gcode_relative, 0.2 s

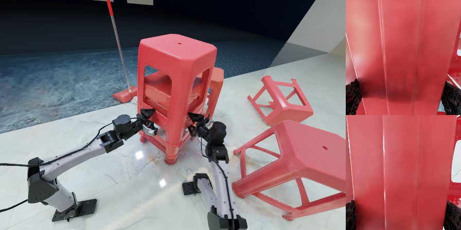R 272 -305 399, 89 44 -8, -6 -6 -100, 90. L 317 -100 403, 64 -76 -6, -1 6 -100, 90. Camera -135 -100 879, 68 -17 -72, -17 -98 8

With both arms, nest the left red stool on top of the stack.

T1 G91 G1 X-0.9 Y1.0 Z-12.9 A-0.4 B-1.8 C0.2 S48.7
T2 G91 G1 X0.6 Y1.9 Z-11.6 A-1.1 B-0.9 C0.5 S49.2
